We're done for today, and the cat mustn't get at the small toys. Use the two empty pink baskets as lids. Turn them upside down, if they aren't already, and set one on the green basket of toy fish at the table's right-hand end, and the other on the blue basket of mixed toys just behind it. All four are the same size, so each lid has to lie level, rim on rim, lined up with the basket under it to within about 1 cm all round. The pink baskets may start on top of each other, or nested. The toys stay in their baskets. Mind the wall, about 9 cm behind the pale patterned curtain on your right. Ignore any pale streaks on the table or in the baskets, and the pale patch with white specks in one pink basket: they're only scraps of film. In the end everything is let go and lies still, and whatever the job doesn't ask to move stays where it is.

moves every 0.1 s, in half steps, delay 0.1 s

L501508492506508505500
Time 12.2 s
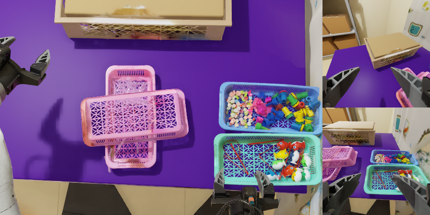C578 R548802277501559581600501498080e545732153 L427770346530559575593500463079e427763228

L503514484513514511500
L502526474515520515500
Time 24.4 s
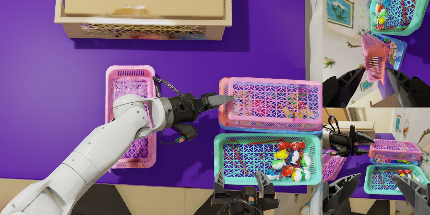C578 R548802277501559581600501498080e545732153 L544811324591534525465594502052e437760250

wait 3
L506514500502504500490
L510530499502504498490
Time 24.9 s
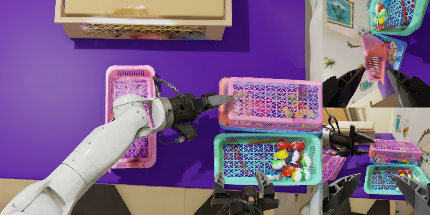C578 R548802277501559581600501498080e545732153 L544811324591533525465594502052e437760251

L506534500
L502530500
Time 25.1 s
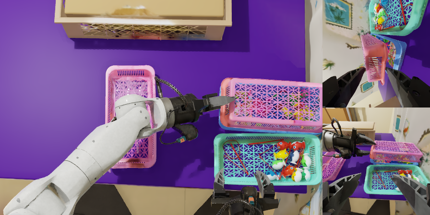C578 R548802277501559581600501498080e545732153 L545814324592532524466594503052e439759252

L502518502
L502514502
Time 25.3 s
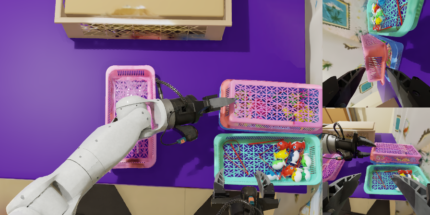C578 R548802277501559581600501498080e545732153 L546816324591533524466594503052e440759253

L502506500
L500504500
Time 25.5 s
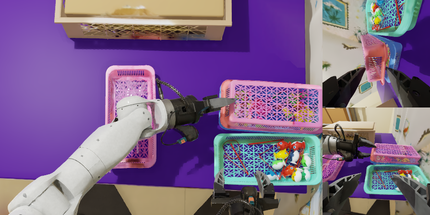C578 R548802277501559581600501498080e545732153 L546817324591533524466594503052e441759254

L500500500500500500514
L500498500500500500512
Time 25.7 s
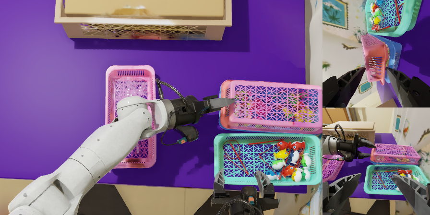C578 R548802277501559581600501498080e545732153 L546818324591533524466594503053e441759254

L498494500500500500509
L496494500
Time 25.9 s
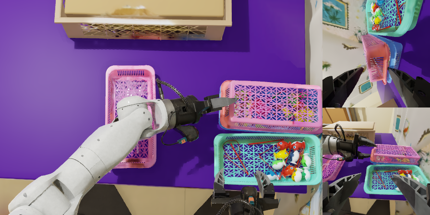C578 R548802277501559581600501498080e545732153 L546817324592532524466594503062e441759254

L486498501
L478502500
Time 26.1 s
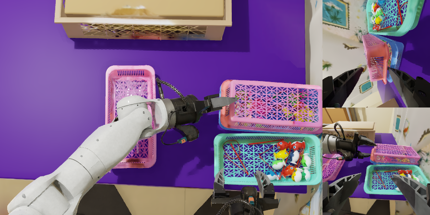C578 R548802277501559581600501498080e545732153 L546816324592532524466594504062e440759254

L466504501
L462502501
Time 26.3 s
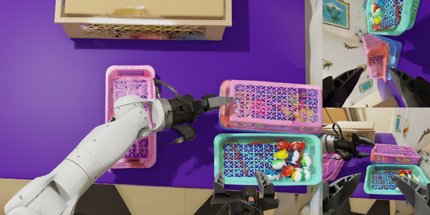C578 R548802277501559581600501498080e545732153 L543816324592532524466594504062e439759253

L456484504500500502500
L452468502500500504500
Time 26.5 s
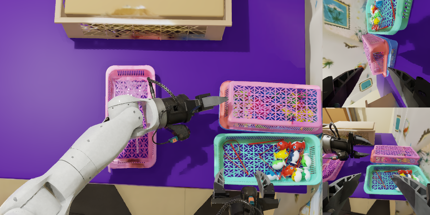C578 R548802277501559581600501498080e545732153 L540816324591533524465594503062e435759252

L434454503501500514500
L416450503502500522500
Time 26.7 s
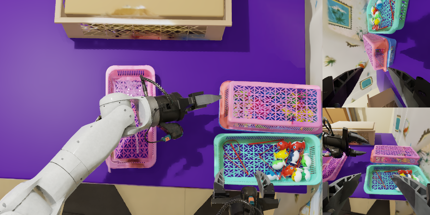C578 R548802277501559581600501498080e545732153 L534812325590536524462593503062e430760250

L416454503502500526500
L426470498500502526500
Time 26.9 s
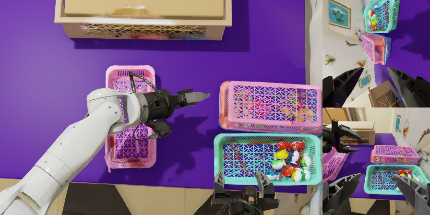C578 R548802277501559581600501498080e545732153 L525808325587544524454589503062e423760247

L438478497498502522500
L434490497496502526500e450482508
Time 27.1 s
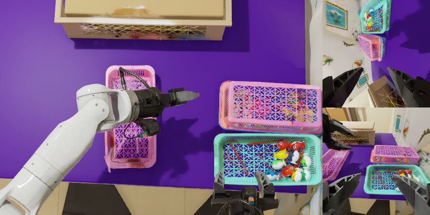C578 R548802277501559581600501498080e545732153 L518805325582552523446584503062e419759246

L429500492494502531500e447478514
L441502495498504524500
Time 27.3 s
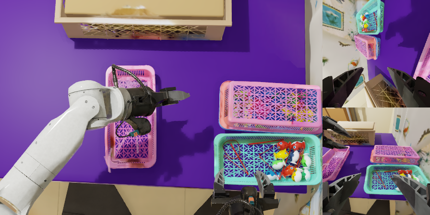C578 R548802277501559581600501498080e545732153 L511805324577560521438579501062e414757246

L445504492496504522494
L431510490492502529494
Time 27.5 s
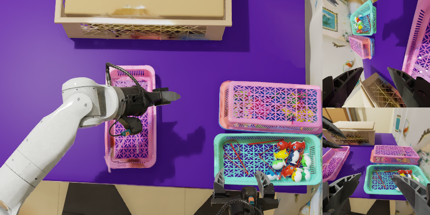C578 R548802277501559581600501498080e545732153 L506806323572567519432573501061e410755247

L441504495494502525500e463476519
L443504495496504524500e462470525
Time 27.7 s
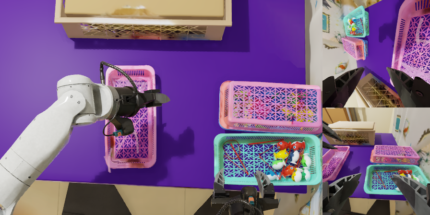C578 R548802277501559581600501498080e545732153 L499807322565574517425566499057e408754248

L431510492494504531500
L443508493494502525500
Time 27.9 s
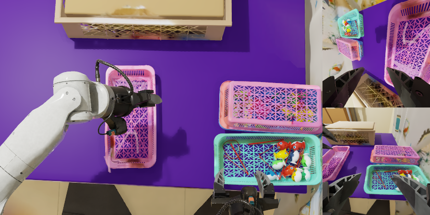C578 R548802277501559581600501498080e545732153 L493807321558580514419559499057e404751250

L443506495494504523494
L433508489492504529494e472470522
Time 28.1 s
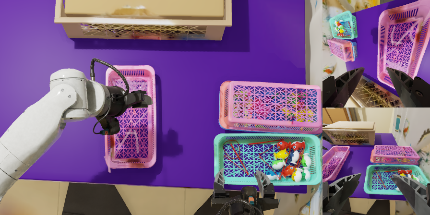C578 R548802277501559581600501498080e545732153 L487808320551585512414552498056e402749252

L441506495496502524500e472470522
L443508495496504524500
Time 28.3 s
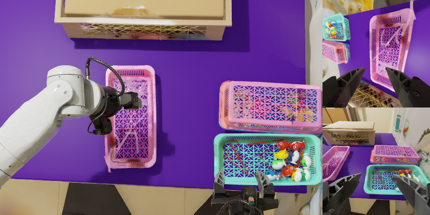C578 R548802277501559581600501498080e545732153 L481809319543590509410543498052e400747254

L439510491494504527500
L443508495494502525500
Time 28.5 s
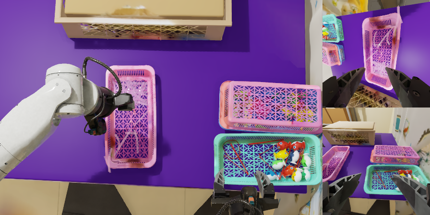C578 R548802277501559581600501498080e545732153 L475810318535593507406535498052e398745256

L459516495496502520495
L470522496495502518494e498482526
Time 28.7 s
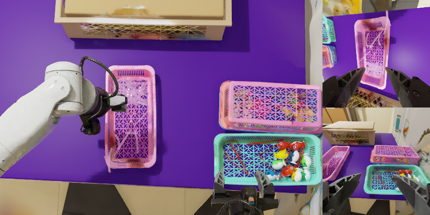C578 R548802277501559581600501498080e545732153 L470811318527596505404527498051e398743257

L478522496495502516500e498480528
L478516502497502514500
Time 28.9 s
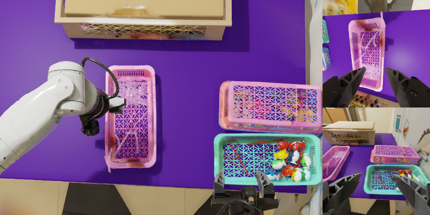C578 R548802277501559581600501498080e545732153 L468813317522598503402522498047e398742259

L484514499497502510500
L492514499499500508500
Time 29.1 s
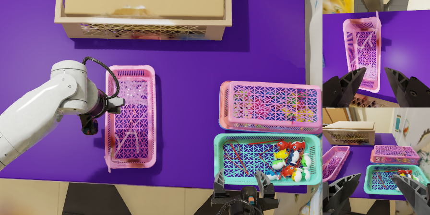C578 R548802277501559581600501498080e545732153 L466815317517598502402517498047e398741261

L496514498498500506500e500486520
L496514500498500506500e500482522
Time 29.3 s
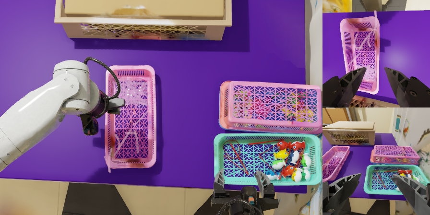C578 R548802277501559581600501498080e545732153 L466816317515599501401515498047e398741262

L490512503499502508500
L494512500498502506500
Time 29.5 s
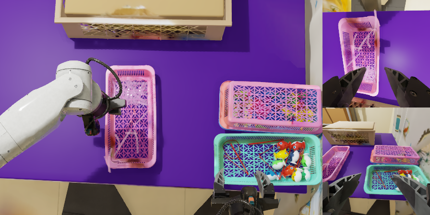C578 R548802277501559581600501498080e545732153 L465817317513599501401513499047e398739264

L498508500
L496504502
